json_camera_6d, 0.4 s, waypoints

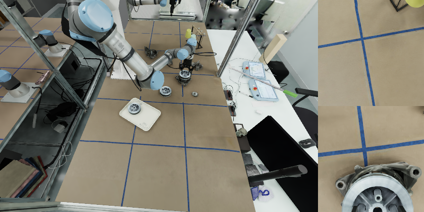R 255 -326 1313, -1 57 82, 98 16 -10, 63. L 162 -1144 1697, 1 56 83, -23 81 -54, 87. Camera 1004, 1 -57 -82
{"right": {"position": [0.255, -0.326, 1.313], "rotation": [0.194, -0.806, 0.559, 0.981, 0.164, -0.103], "gripper": 0.063}, "left": {"position": [0.162, -1.144, 1.697], "rotation": [0.974, 0.184, -0.134, -0.228, 0.809, -0.541], "gripper": 0.087}}

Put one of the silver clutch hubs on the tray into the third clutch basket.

{"right": {"position": [0.256, -0.323, 1.317], "rotation": [0.191, -0.808, 0.557, 0.982, 0.161, -0.103], "gripper": 0.022}, "left": {"position": [0.162, -1.144, 1.697], "rotation": [0.974, 0.184, -0.134, -0.228, 0.809, -0.541], "gripper": 0.087}}
